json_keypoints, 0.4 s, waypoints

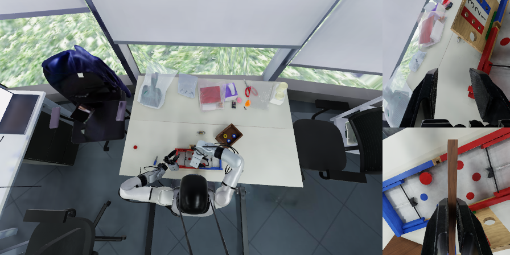R 215 -23 113, -22 5 -97, 37 93 -4, 8. L 242 111 110, 77 -59 -25, -53 -36 -77, 37. Camera 70 26 1122, 32 0 -95, 5 -100 1
{"right": {"points": [241.8, -28.5, 230.2, 209.7, -35.7, 114.0, 220.2, -9.9, 112.8]}, "left": {"points": [149.5, 182.0, 139.8, 226.6, 101.1, 87.7, 256.8, 121.8, 131.5]}}

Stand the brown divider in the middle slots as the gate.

{"right": {"points": [261.4, -27.8, 197.0, 222.7, -37.3, 83.4, 223.6, -17.3, 83.1]}, "left": {"points": [173.4, 218.9, 149.2, 232.3, 127.7, 90.9, 273.5, 153.5, 119.4]}}
